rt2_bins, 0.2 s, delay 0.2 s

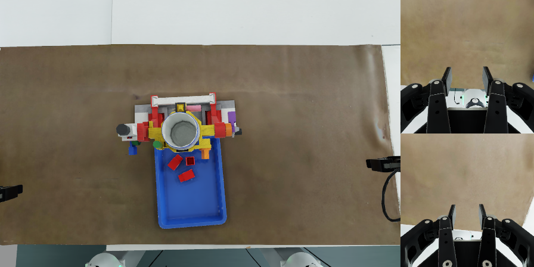R 447 -445 307, -1 4 -100, 8 -100 -4, 40. L 385 483 305, 3 -1 -100, 5 -100 1, 47. Camera 459 2 858, 12 0 -99, -1 -100 0

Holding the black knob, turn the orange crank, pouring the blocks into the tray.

0 128 128 128 128 128 128 137 128 128 128 127 128 129 117
